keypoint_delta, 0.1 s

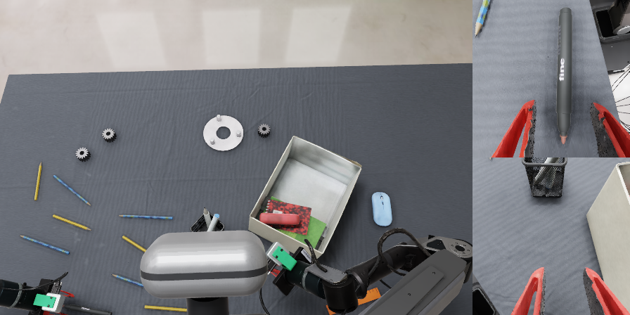R 95 1030 185, -50 76 41, 62 -1 79, 30. L -476 1158 99, 56 82 -10, -17 0 -99, 40. Camera 1208, 0 90 43, 100 0 0

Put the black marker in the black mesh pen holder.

R500500500497500497503500504 L505515495501499496502499505
